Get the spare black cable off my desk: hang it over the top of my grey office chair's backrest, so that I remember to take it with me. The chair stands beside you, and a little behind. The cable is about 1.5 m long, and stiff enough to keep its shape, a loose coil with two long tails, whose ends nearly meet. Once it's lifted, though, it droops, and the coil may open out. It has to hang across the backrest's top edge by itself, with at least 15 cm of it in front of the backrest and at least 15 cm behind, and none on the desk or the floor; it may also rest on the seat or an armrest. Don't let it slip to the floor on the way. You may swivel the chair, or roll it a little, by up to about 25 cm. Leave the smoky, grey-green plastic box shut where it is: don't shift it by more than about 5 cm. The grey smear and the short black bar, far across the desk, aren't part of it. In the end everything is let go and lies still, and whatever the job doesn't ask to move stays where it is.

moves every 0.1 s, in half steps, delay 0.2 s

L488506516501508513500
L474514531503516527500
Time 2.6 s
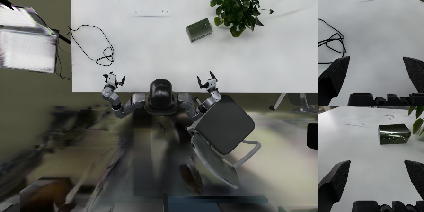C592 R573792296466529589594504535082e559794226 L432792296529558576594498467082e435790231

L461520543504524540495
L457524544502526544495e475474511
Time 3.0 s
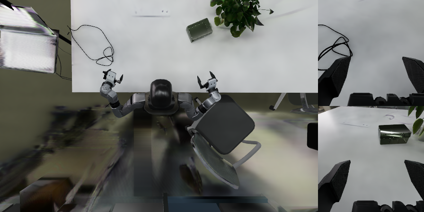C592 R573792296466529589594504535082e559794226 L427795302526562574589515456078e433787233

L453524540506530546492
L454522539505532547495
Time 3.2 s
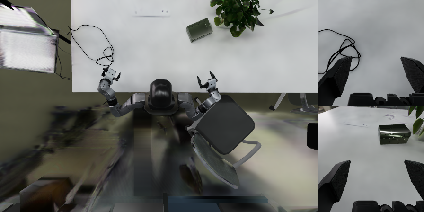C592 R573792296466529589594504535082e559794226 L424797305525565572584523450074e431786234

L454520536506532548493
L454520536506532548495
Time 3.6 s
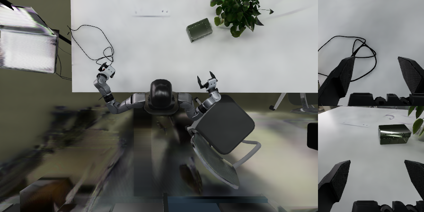C592 R573792296466529589594504535082e559794226 L416802312520569570564545437065e427783240

L459518535506528546492
L460518536506526546495
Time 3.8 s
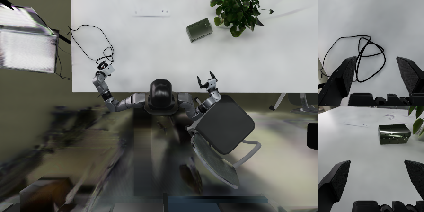C592 R573792296466529589594504535082e559794226 L412804315516570569551554433060e426782243

L464518535506524543493
L467520535506524540494
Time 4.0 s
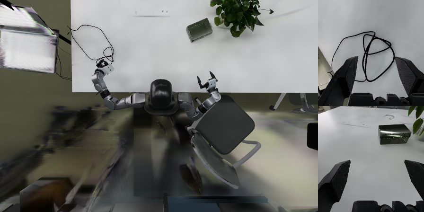C592 R573792296466529589594504535082e559794226 L409806318512571569538561430056e425781247

L481512520504516526500
L491504508502508511500
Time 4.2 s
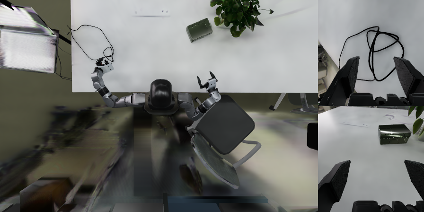C592 R573792296466529589594504535082e559794226 L406808321507571570525567430051e424779251

L498494504504504504500
L500488506
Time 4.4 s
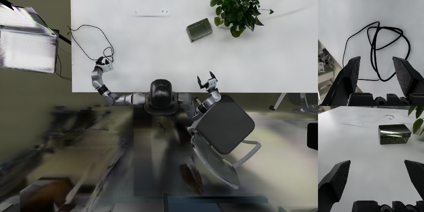C592 R573792296466529589594504535082e559794226 L404810322506571570517568429049e424779253

L501484507
L501486507
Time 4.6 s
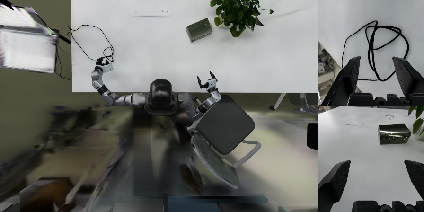C592 R573792296466529589594504535082e559794226 L404811322506572569516568428049e424779253

L501486507
L500490506
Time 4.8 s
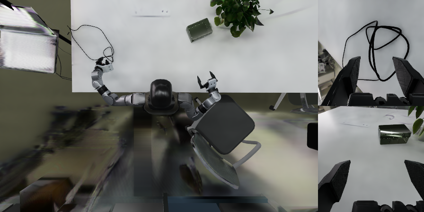C592 R573792296466529589594504535082e559794226 L404810322505571570515569429049e424779253

L501492504
L500496503
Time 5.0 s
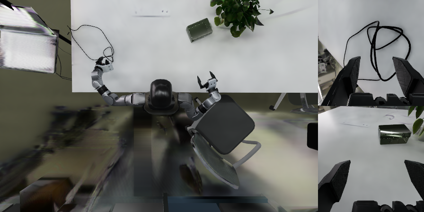C592 R573792296466529589594504535082e559794226 L404810323505571570515569429049e424779253

hold
hold
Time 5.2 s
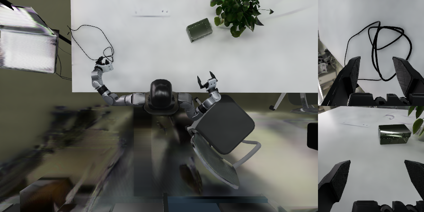C592 R573792296466529589594504535082e559794226 L404809323505570571515570430049e424779253

hold
hold
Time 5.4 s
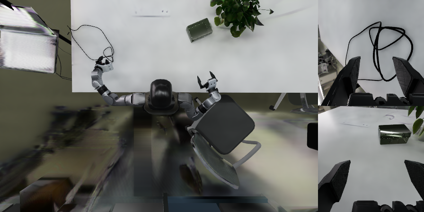C592 R573792296466529589594504535082e559794226 L404809323505570571514570430049e424779253

hold
L501508507500500503492
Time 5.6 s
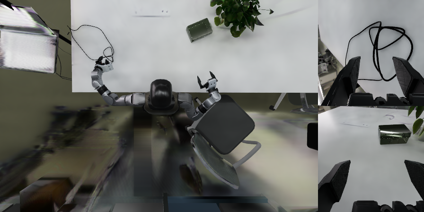C592 R573792296466529589594504535082e559794226 L404809323505570571515570430049e424779253

L503514516501502504492
L500520518500502506495
L499526514497502505500
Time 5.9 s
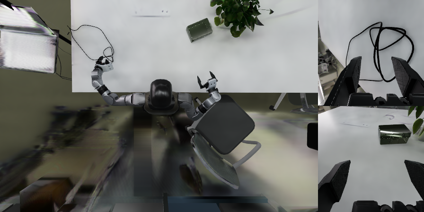C592 R573792296466529589594504535082e559794226 L404809325505569572513571431042e424779254

L502528511497502505500
L502526509
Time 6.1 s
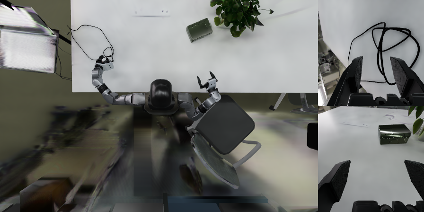C592 R573792296466529589594504535082e559794226 L404810327504569572512572431041e424779256

L502522509498502504500
L502518509
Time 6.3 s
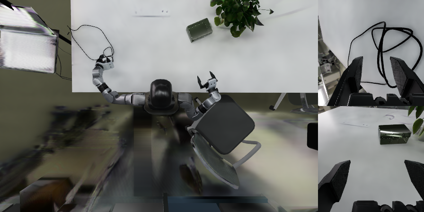C592 R573792296466529589594504535082e559794226 L404812328504569572511572431041e424779257

L502518509500502503492
L503518506500502503492
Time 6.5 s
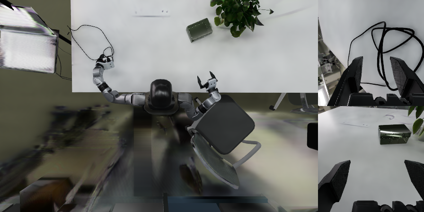C592 R573792296466529589594504535082e559794226 L404813329503569573510572431041e425780258

L503518506498502504495
L503516506
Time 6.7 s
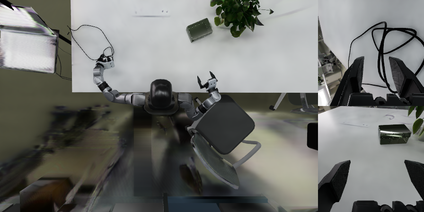C592 R573792296466529589594504535082e559794226 L404814330503568573509573432034e425780259

L504514507
L504514504
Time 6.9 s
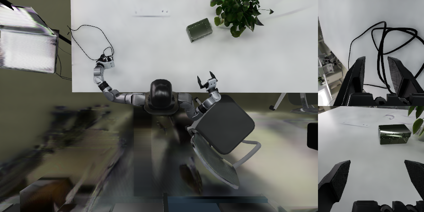C592 R573792296466529589594504535082e559794226 L404814330503568573508573432033e425780260

L504514504499502501500
L503514506
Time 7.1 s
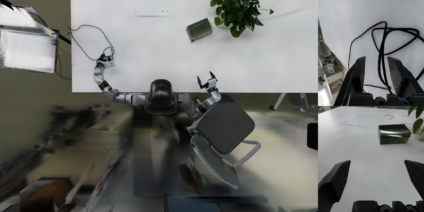C592 R573792296466529589594504535082e559794226 L404815331502568573508573432033e425780261

L503514506500502503500
L504516504
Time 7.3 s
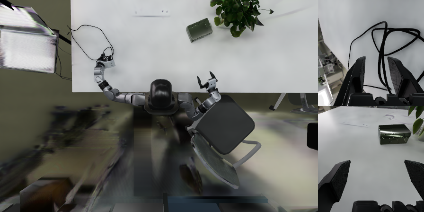C592 R573792296466529589594504535082e559794226 L404815332502568573507573432033e425780261

L505516506
L505514506499502501500
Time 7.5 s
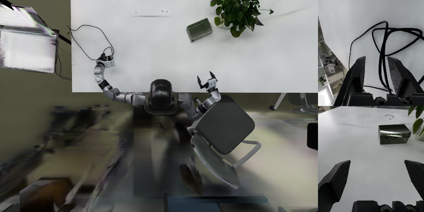C592 R573792296466529589594504535082e559794226 L404816332502568574506573432033e425780262

L505514506
L504514504499504501500
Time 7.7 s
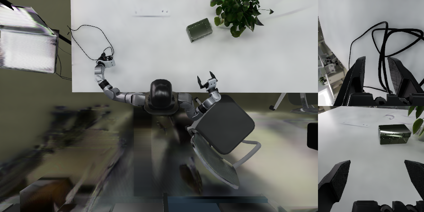C592 R573792296466529589594504535082e559794226 L404817333502567574506574433033e426780263

L504512502499502501467
L504510499497502503467
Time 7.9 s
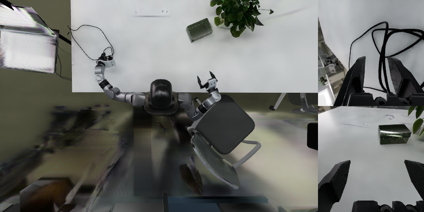C592 R573792296466529589594504535082e559794226 L405817334502567574505574433033e426780264

L503506500499502501482
L505502503
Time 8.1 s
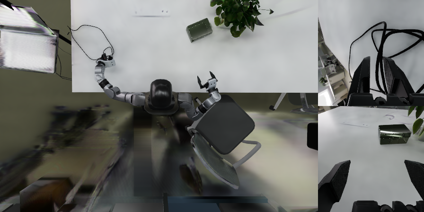C592 R573792296466529589594504535082e559794226 L404818333502568574505573432011e426780264

L503504500
L503504500
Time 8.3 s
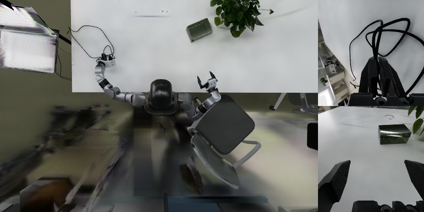C592 R573792296466529589594504535082e559794226 L405818334502568574505573432003e426780264

hold
hold
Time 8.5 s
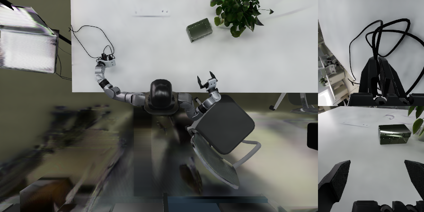C592 R573792296466529589594504535082e559794226 L405818334502568573504573432003e426780264

hold
hold
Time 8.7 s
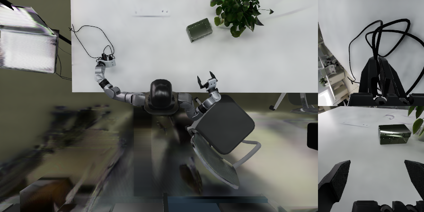C592 R573792296466529589594504535082e559794226 L405818333502568573504573432003e426780264

hold
hold
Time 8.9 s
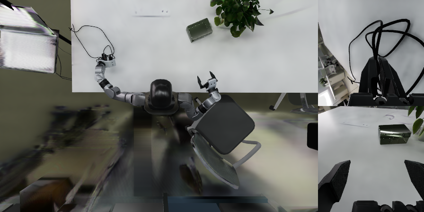C592 R573792296466529589594504535082e559794226 L405818334502568573504573432003e426780264

hold
hold
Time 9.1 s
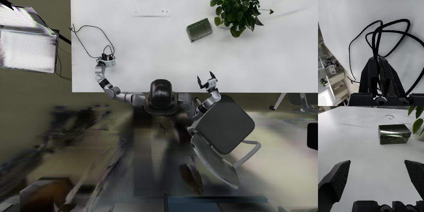C592 R573792296466529589594504535082e559794226 L405818334502568573504573432003e426780264

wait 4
L528482504499492501497
L556464511497486503497
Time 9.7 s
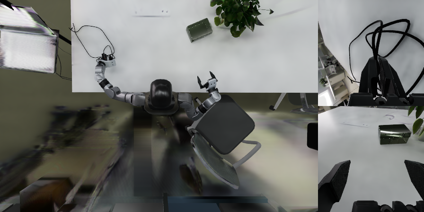C592 R573792296466529589594504535082e559794226 L405818334503568573504573432003e426781263

L596454526503490500497
L613456536508494500497
